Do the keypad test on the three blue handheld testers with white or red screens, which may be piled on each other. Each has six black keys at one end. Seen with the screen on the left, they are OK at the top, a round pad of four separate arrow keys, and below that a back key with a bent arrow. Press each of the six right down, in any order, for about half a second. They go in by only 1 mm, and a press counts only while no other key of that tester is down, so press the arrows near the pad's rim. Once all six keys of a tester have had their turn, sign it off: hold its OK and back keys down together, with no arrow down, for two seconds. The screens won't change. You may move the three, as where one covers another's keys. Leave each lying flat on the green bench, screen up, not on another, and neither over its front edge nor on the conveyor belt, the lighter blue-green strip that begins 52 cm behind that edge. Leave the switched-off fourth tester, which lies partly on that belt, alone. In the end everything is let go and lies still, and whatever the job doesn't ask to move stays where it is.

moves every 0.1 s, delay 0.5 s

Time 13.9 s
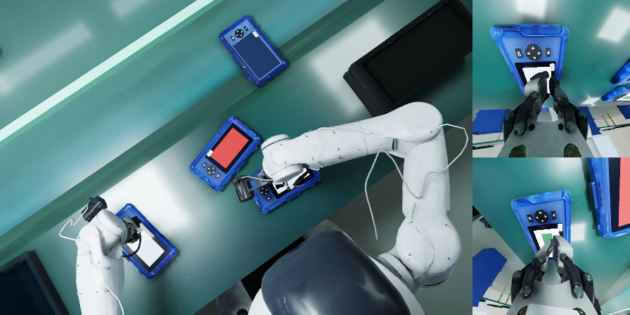C582 R525844281498600491461507592000e601764300 L424844245509600504568491573000e429766166

R501498494502495499500 L492498496
R501499494502496499500 L492498496499500503500e495489500
R502499493502496500500 L491499496499500503500e495488500
R501499494502497500500e492488504 L492498496499501503500
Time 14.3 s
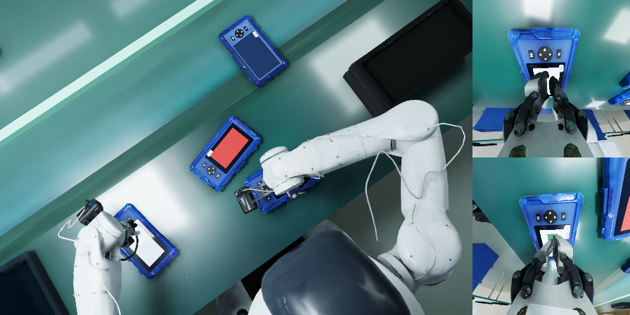C582 R526844277499600495454504589000e599762301 L421844243504600502569496572000e427763165

R500500497e492488504 L495498498
L497499500
L498499500
L498499500
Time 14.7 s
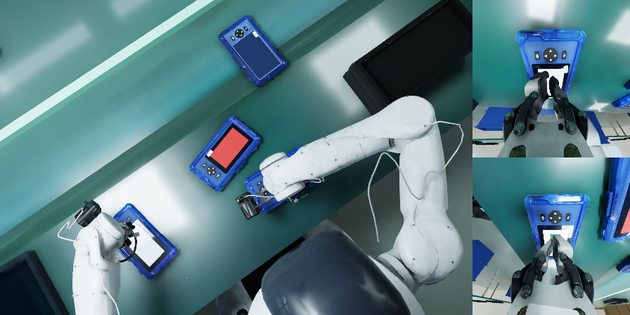C582 R527844275500600498449502586000e596759303 L418844241501600500570499571000e427761165

L498499500
hold
hold
hold
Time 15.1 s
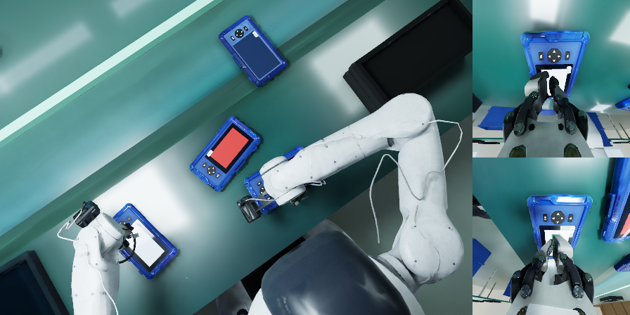C582 R527844274501600499448501585000e594756304 L417843240499600500570501571000e426759165

hold
R497505493 L493506503
R494511487 L486511505
R496510489 L490509505
R497509491e487497500 L492507505500499500500
R496509492e485495501 L492508506
R496508492 L491509505
R497507494 L493507504
R498505495 L496504503e499496506
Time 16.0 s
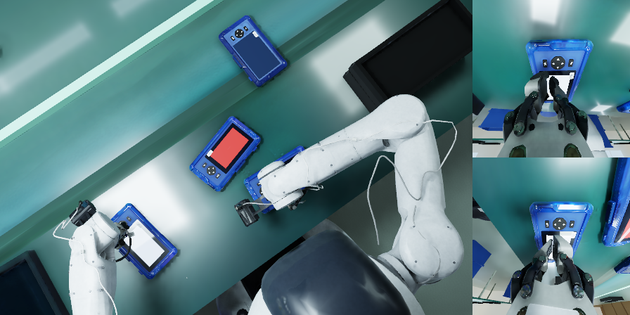C582 R525846271500600500448500585000e591757303 L413846241499600500570501571000e426760167

R500506497 L499505503e499496505
R500507499e494496500 L499506501500499500500
R501508499e493495501 L500506501
R500506501 L501507501
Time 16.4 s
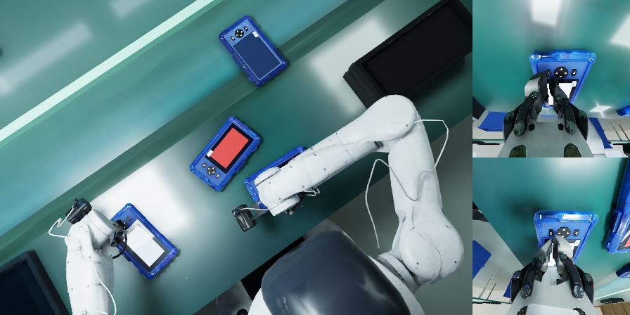C582 R523849268500600500448500585000e587757303 L410849243499600500570501572000e427761169

R500506500 L502508501
R500504500 L503506501
R501503500 L503504501
R501503500 L503504501
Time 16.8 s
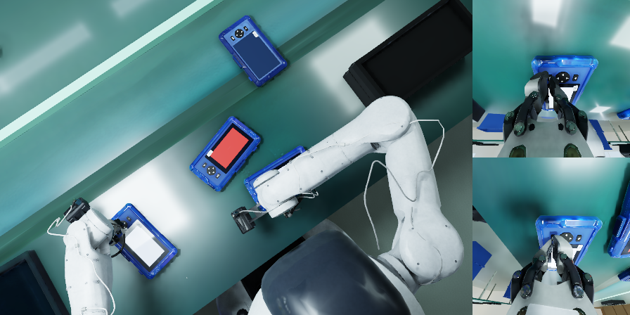C582 R523851267500600499448501585000e585757303 L408850243498600500569501572000e427760171

R501503500 L503504501
R501503500 L503504501
R501503500 L503504501
R501503500 L503504501
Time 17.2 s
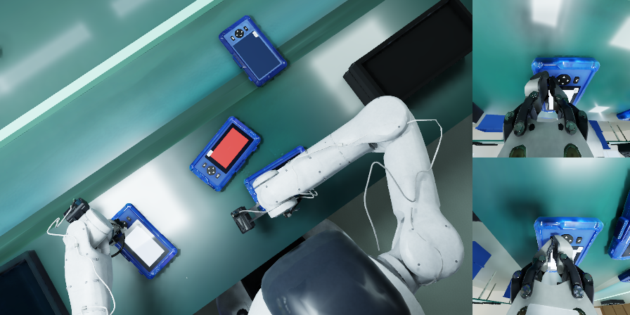C582 R523853267501600500447501585000e583757303 L408851243499600500569501573000e427761171

R501503500 L503504501
R501497500 L503498501
R501492500 L503492501
R497494506 L508494507
R492499513 L512499513
R494503510 L512504510
R497505503 L506506504
R500505499 L500506500
R501505500 L502505501
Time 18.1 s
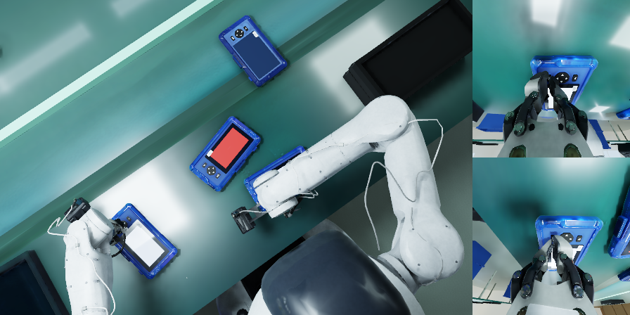C582 R523851267501600499447501585000e584756303 L409850244499600500569501572000e427761171

R501504500e496496500 L502504501
R501503500e496496501 L502505501
R501503500 L502504501
R501503500 L502504501
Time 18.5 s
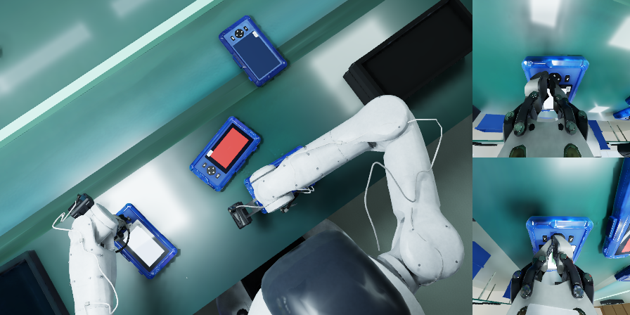C582 R521852270500600500448500585000e583756303 L411851246499600500569501572000e427761173

R501503500 L502504500
R501503500 L502504500
R501498500 L502498501
R501492500 L502492501
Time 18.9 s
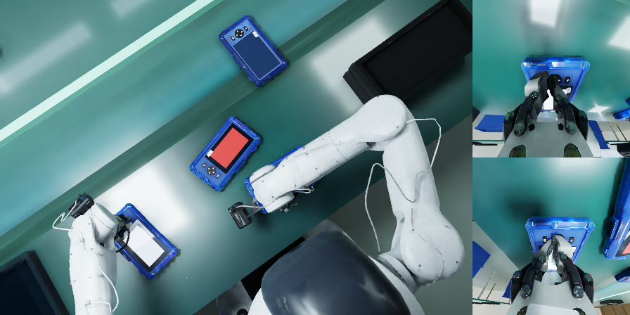C582 R521853270500600500447501585000e582755303 L411851246499600500569501573000e428762174

R504494508 L511494500
R506498517 L518499499
R505503513 L515505499
R502506506 L506506499
R500506500 L501506500e499498502
R501505499 L502505501
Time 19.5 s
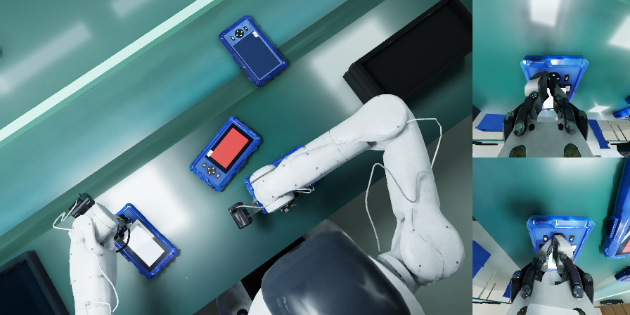C582 R521851270501600499447501585000e583754304 L412850246499600500569501572000e427761173

R501503499 L502504501
R501503499 L502504501
R501503499 L502504501
R501503499 L502504501
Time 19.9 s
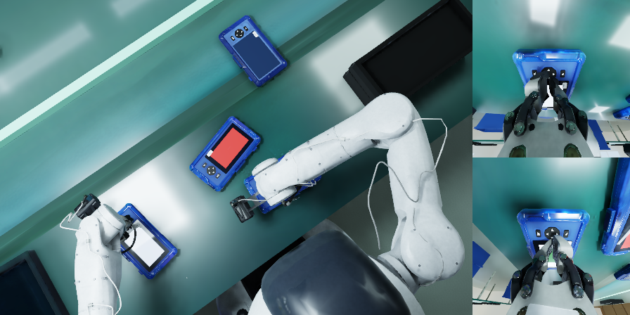C582 R522852274500600500448500585000e585753304 L415851246499600500569501573000e427762172

R501503499 L502504501
R501503499 L502504501
R501498499 L502498501
R501492499 L502492501
R490494492 L492494510
R477498486 L481498519
R482503488 L486503515
R495506495 L496505506
R501506500 L501506500
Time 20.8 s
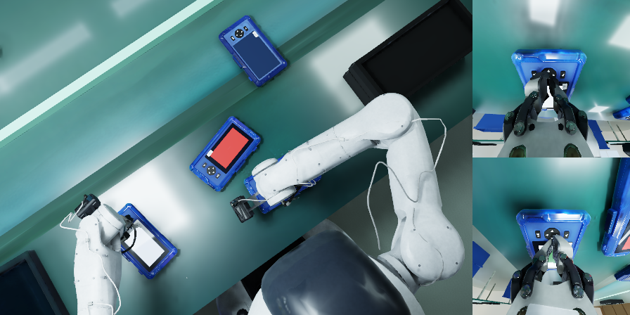C582 R522852274501600500448501585000e584754304 L416851246499600500569501572000e427761173

R501505500 L502506500
R501504500 L502505501
R501503500 L502505501
R501503500 L502504501
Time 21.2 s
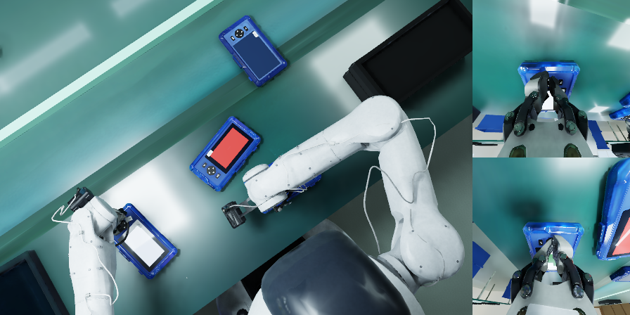C582 R516851271500600500447500585000e579754303 L411850251499600500569501572000e428761178

R501503500 L502504501
R501503500 L502504501
R501503500 L502504501
R501498500 L502498501
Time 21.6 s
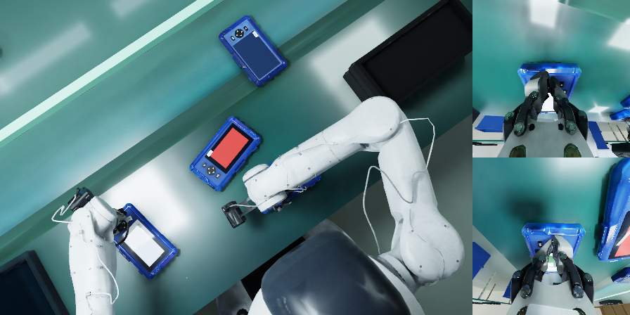C582 R517853271500600500448501585000e579755303 L411851251499600500569501573000e428761179

R501492500 L502492501
R504494508 L511494500
R505498516 L518499499
R505503513 L515505499
R502505506 L507506499
R501506501 L502505500
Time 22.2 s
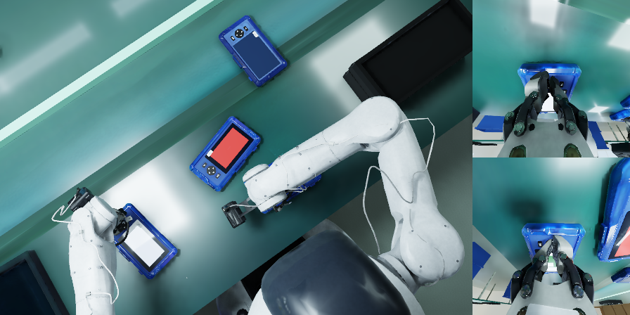C582 R517853271500600500448501585000e579755303 L411851251499600500569501573000e428761179

R501505500 L502505501
R501504499 L502505501
R501503499 L503505501
R501503499 L503504501
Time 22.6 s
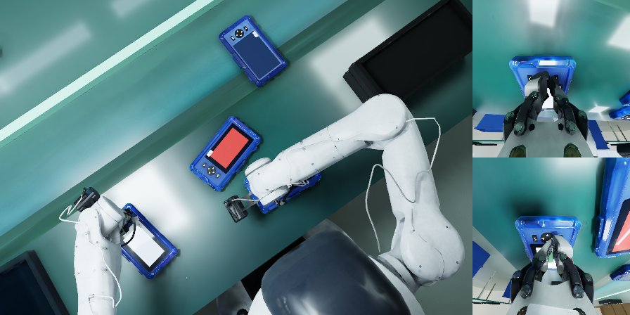C582 R518852275500600500448500585000e581754303 L415850250499600500569501572000e428761177

R501503499 L502504501
R501503499 L502504501
R501503499 L503504501
R501497499 L503498501
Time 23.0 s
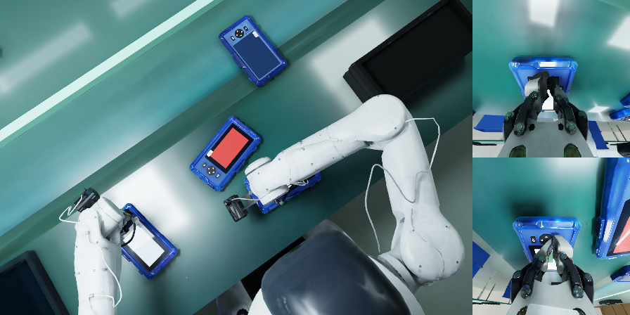C582 R518853275500600500448500585000e581754303 L415851250499600500569501573000e428761177

R501492499 L502492501
R497494505 L507494506
R492499513 L510498512
R494503511 L511504510
R497505504 L505506504
R500505500 L501506500
R502505499 L502505500
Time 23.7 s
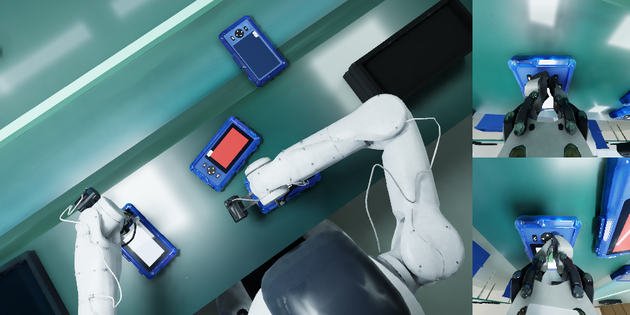C582 R518851275501600499447501585000e581754303 L415850251499600500569501572000e428761177

R501504499 L502505501
R501503499 L502505501
R501503499 L502504501
R501503499 L502504501
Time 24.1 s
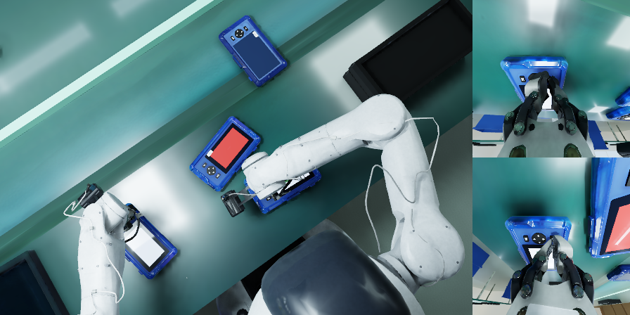C582 R516852278500600500448500585000e580753303 L417851253499600500569501572000e429762179

R501503499 L502504501
R501503499 L502504501
R501496499 L502497501
R501490499 L502490501
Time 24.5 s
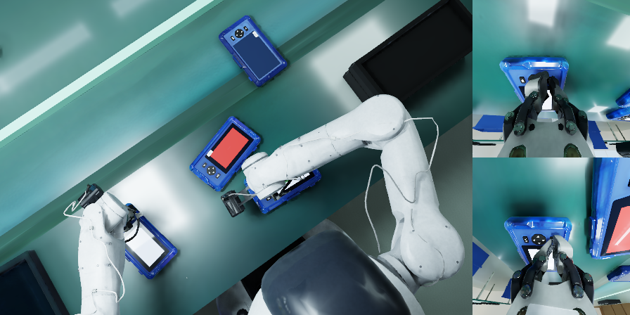C582 R516853278500600500448500585000e580754303 L417851253499600500569501573000e429762179

R505491494500500500523 L498491496500501500523
R507496490500500500523 L492496491500500500523
R507500491500500499518 L494501492500500500519
R506501492500500500527 L496501493500500500527
R507501491500500500524 L496501494500500499524e497494496
R507502490499499499515 L494501493500500499516e497494496
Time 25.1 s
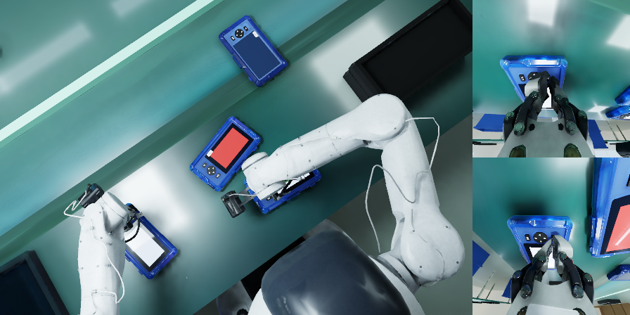C582 R516851277500600500448501585002e581753303 L418850253499600500569501572002e428761179

R505501494 L494500495
R503503497 L498502498
R502505498 L500505500
R502507499 L501507500
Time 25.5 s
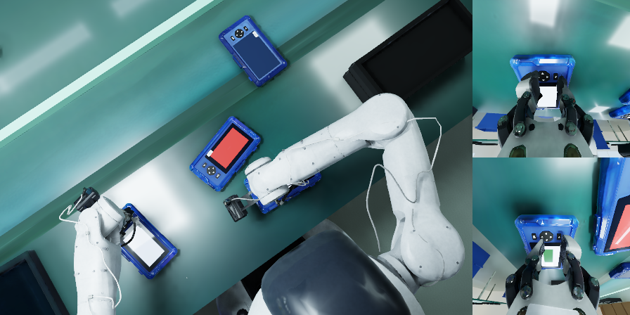C582 R518850275500600500448500585031e581753304 L415849250498600500569501572031e428760177

R501507499 L503508501
R501506499 L503507501
R501504499 L503505501
R501503499 L503504500
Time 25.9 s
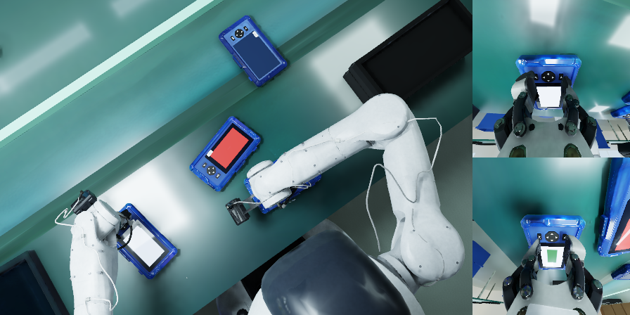C582 R519851273501600500447501585045e582753304 L413850248499600500569501572046e427759176

R501503499 L503504500
R501503499 L503504500
R501503499 L503504500
R501503499 L503504500
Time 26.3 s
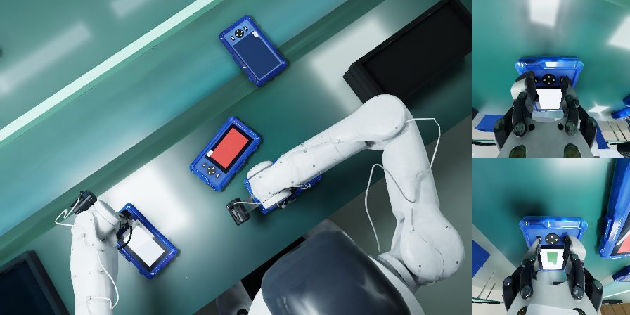C582 R519852273501600500447501585045e581754303 L413851248499600500569501572047e427760176

R501503499 L503504500
R501503499 L503504500
R501503499 L503504501
R501503499 L504503502
R501503499 L504503502
R501503499 L504504501
R501503499 L504504501
R501503499 L504503501
R501503499 L504503501
R501503499 L504504501
R501503499 L504504501
R501503499 L504503501
R501503499 L504503501
R501503499 L504504501
R501503499 L504504501
R501503499 L504503501
R501503499 L504503501
R501503499 L504504501
R501503499 L504504501
R501503499 L504503501
R501503499 L504503501
R501503499 L504504501
R501496499 L504504502
R500489500 L504503502
R494483504500498500500 L505503502
R487481508500497501500 L505503503
R478485514500494501487 L505503503
R471489518500492500487 L505503503
R478493514501495500491 L505503502
R477496514501495500484 L505503502
R473499517500492500486 L505503503
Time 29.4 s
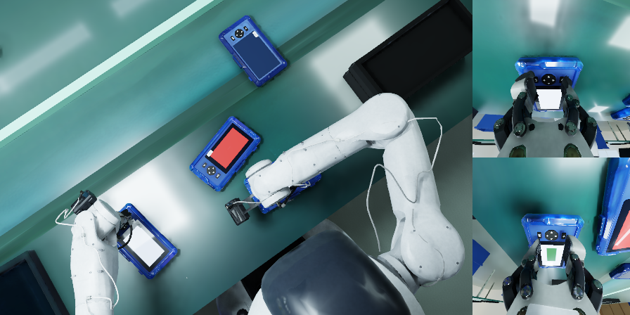C582 R518848273501600499446501584045e581752304 L413851249499600500569501573048e427760176

R467498520500492500491 L505503503
R470498519500493500488 L505503503
R474499516500494500489 L505503503
R478499513501495500493 L505503502
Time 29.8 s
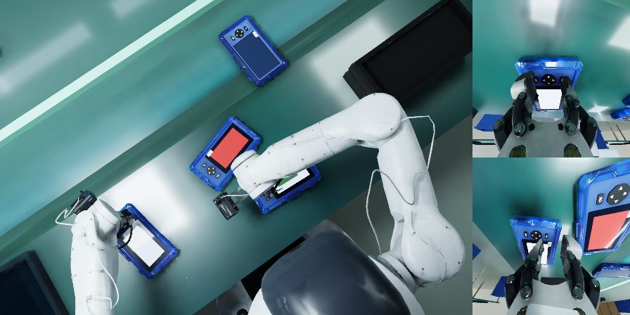C582 R510844278500600499439501580033e576750303 L413851249499600499569501573048e427760176

R482499510501495500500 L505503502
R490500505 L505503503
R492500505500498500492 L505503503
R492500505499498500493 L505503502
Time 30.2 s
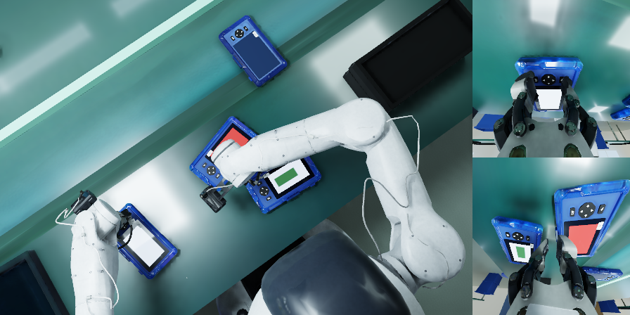C582 R499844285501600499430502572016e568750301 L413851249499600499569501573048e427760176

R492500505500498501500 L505503502
R493501504500498500500 L505503503
R494501502 L505503503
R494501503499498500500 L505503502
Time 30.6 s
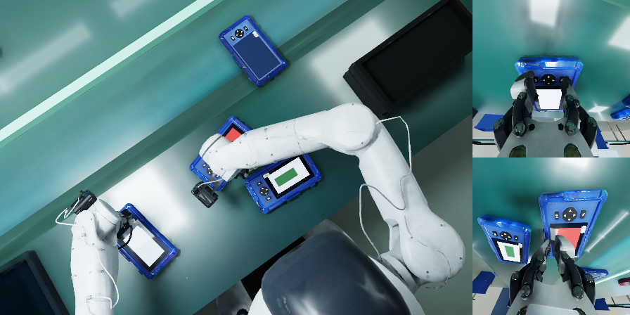C582 R492844289501600500426501567005e562749298 L413851249499600499569501573048e427760176

R494501503 L505503502
R496501503 L505503503
R498501500 L505503503
L505503502
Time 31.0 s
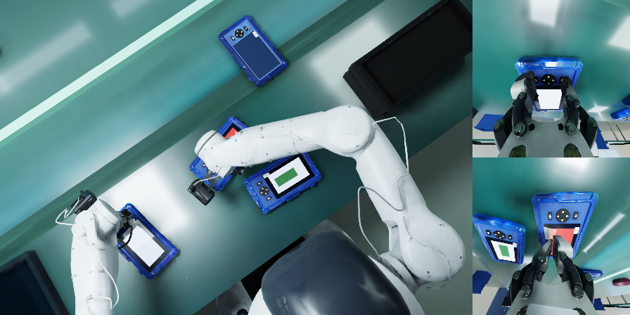C582 R489843291501600500424501565000e560750297 L413851249499600499569501573048e427760176

L505503502
L505503503
L505503503
L505503502
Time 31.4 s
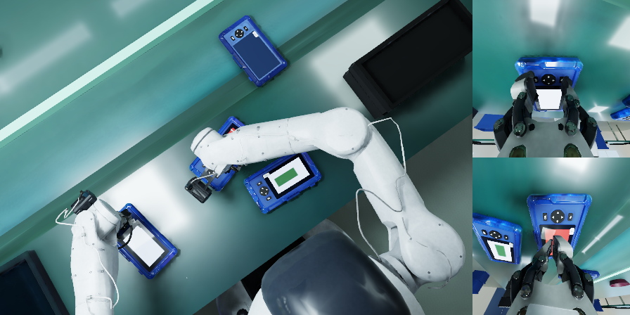C582 R486843292501600500423501564000e558750296 L413851249499600499569501573048e427760176

L505503502
L505503503
R498506492 L504504502
R497511485 L504504501
R498509487 L504504501
R499509490 L504504501
R499509490 L503504501500501501500
R499510488500499500500 L503504501
R499508491 L503505500
R500505494 L503505500
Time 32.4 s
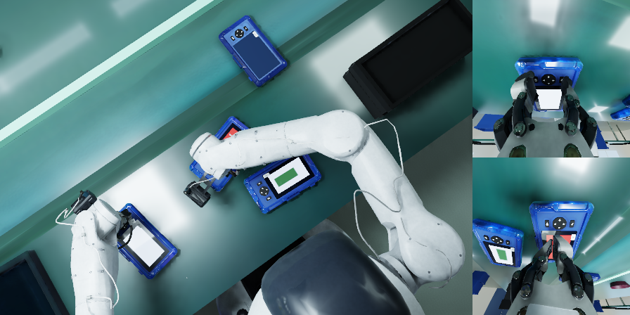C582 R486846289501600499423501564000e557752295 L413851249499600499569501573048e427760176

R500505497 L503504500
R500507499 L503505500
R500507498 L503505500
R501507499 L503505500
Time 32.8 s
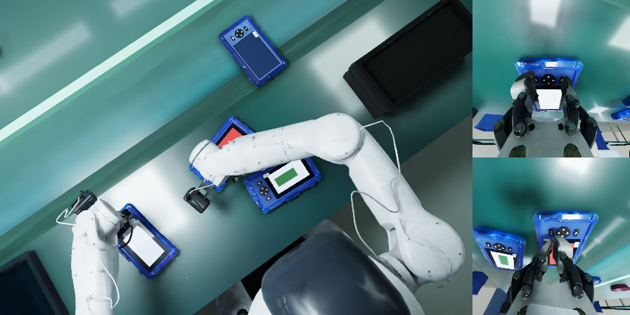C582 R485849285500600499422501563000e555754294 L413851249498600499569502573048e427760176

R500507500 L503505500
R501505501 L503505500
R501503501 L503505500
R501503501 L503505500
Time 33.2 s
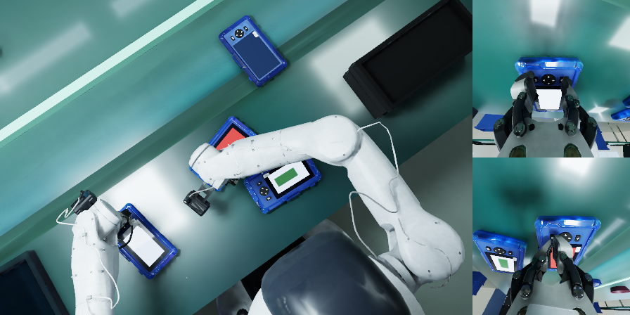C582 R485851284500600499422501563000e555755293 L413851249498600499569502573048e427760176

R501503500 L503505500
R501503500 L503505500
R501503501 L503505500
R501503501 L503505500
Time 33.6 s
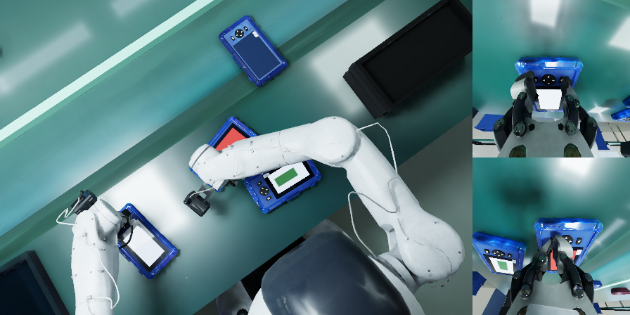C582 R485853284500600499422501563000e554756292 L413851249498600499569502573048e427760176

R501503500 L503505500
R501497501 L503505500
R501492501 L503505500
R495494505 L503505500
R489498511 L503505500
R492503508 L503505500
R497506503 L503505500
R500506500 L503505500
R501504500 L503505500
R501503500 L503505500
R501503500 L503505500
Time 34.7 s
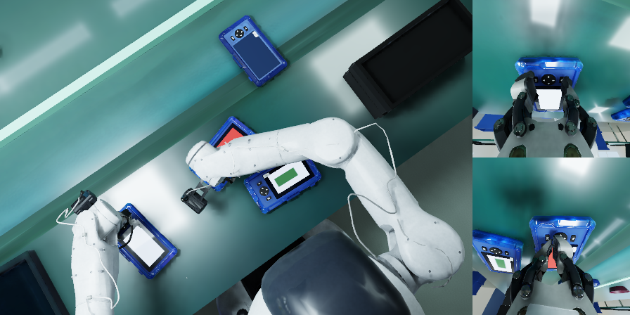C582 R482851286500600499422501563000e553755292 L413851249498600499569502573048e427760176

R501503500 L503505500
R501503500 L503505500
R501503500 L503505500
R501503500 L503505500
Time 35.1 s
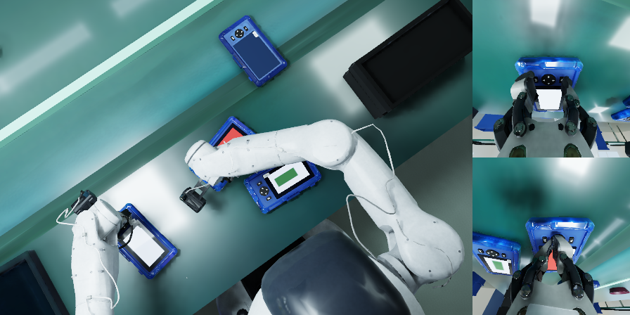C582 R482853286500600499422501563000e552756291 L413851249498600499569502573048e427760176

R501498500 L503499500
R501492500 L503493500
R501494509 L502480500
R499497520 L499470500
R500503517 L496465496500500500525
R501505507 L495465492500500500525
R502504500 L496475493501500500517
R501503499 L495475492501500500527
R500503500 L495471488500500500525
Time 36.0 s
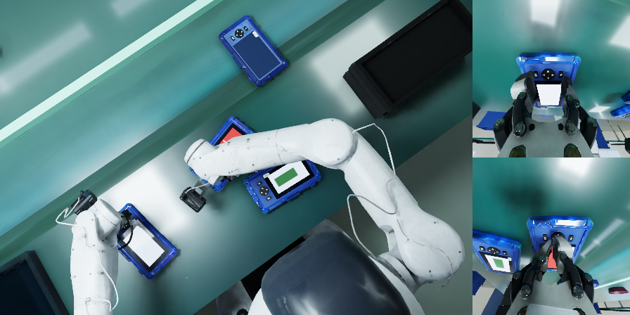C582 R482851287501600499422501562000e552755291 L414846248498600499569502572048e426757175

R500503500 L494475491501500500516
R501503500 L495477492501500500527e496481490
R501503500 L495476490500500500525e496479490
R501503500e496496499 L493480493500500501517
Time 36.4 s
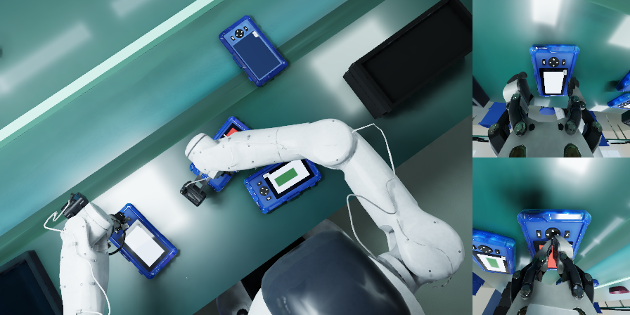C582 R482852290500600499422501563000e552756291 L412835245498600499569502572076e424751170

R501503500e496495499 L498490497
R501503500 L501495498
R501503500 L500495497
R501498500 L500497498e499490500
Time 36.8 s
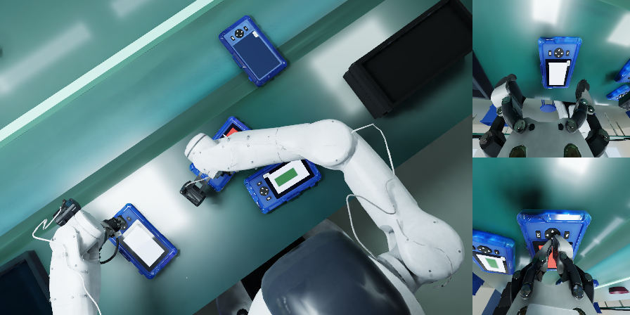C582 R482853291500600499422501563000e552756291 L410825241499600499569501572110e422746165

R501492500 Le499489501
R493494490
R483498481
R486503483
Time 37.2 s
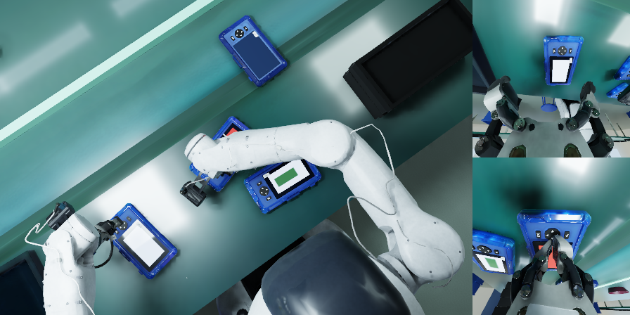C582 R482853291501600499422501562000e551754291 L408820239498600499569502572120e421742163

R496506493
R501505502
R501504501 Le499492502
R500503500 Le499491502
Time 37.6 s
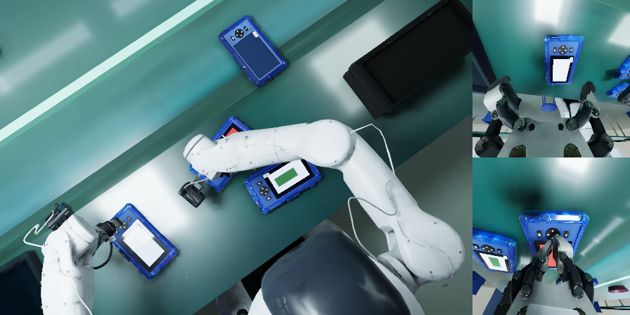C582 R480851288501600500422501563000e551754290 L408820239498600499569502572120e421739163

R501503500
R501503500
R501503500
R501503500
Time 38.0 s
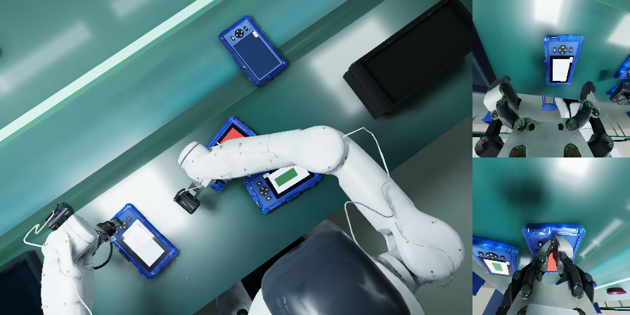C582 R478853285500600499422501563000e548755288 L408820239499600499569501572120e421739163

R501503500
R501498500
R501492500
R501494509
